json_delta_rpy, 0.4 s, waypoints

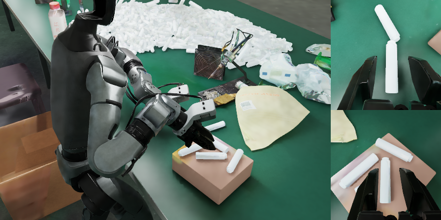R 196 -293 119, 64 -40 -65, -52 -85 1, 27. L 249 -113 41, 65 -39 -65, -51 -86 0, 40. Camera -211 -748 693, 40 68 -61, 86 -51 0

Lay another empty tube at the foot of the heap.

{"right": {"position": {"x": -0.1, "y": 0.1, "z": -0.2}, "rotation": {"roll": 0.1, "pitch": 0.0, "yaw": -0.1}}, "left": {"position": {"x": 2.9, "y": -1.4, "z": -27.7}, "rotation": {"roll": 0.0, "pitch": 0.1, "yaw": 0.0}, "grip": 0.51}}
